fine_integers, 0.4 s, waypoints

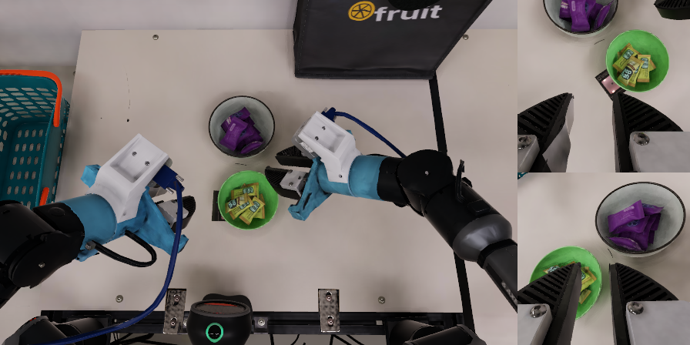R 285 -53 268, 28 70 -66, 82 -53 -21, 23. L 225 106 314, 38 -36 -85, -61 -79 6, 32. Camera 109 -25 847, 27 1 -96, 0 -100 -1
28468,-5295,26839,-21960,-10710,-8289,2285,22511,10642,31438,26799,-8875,7173,3233

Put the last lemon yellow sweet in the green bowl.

26623,-10802,29487,-22220,-11634,-7458,2354,22413,11594,31195,27223,-8407,7224,3287
